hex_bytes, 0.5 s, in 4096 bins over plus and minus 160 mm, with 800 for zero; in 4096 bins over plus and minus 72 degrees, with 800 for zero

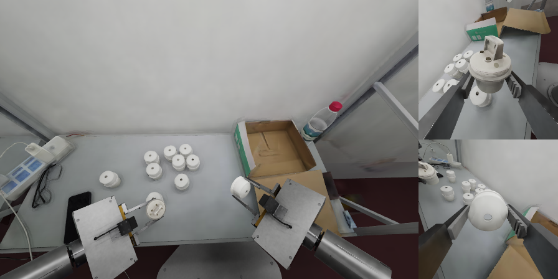R 101 399 108, -64 42 64, 61 -24 76, 47. L -126 452 67, 68 49 55, 47 29 -83, 40. Camera 584, 3 84 54, 100 -4 0

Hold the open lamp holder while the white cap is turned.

8008008008008008008E6B4667DE38692683BD8AC7
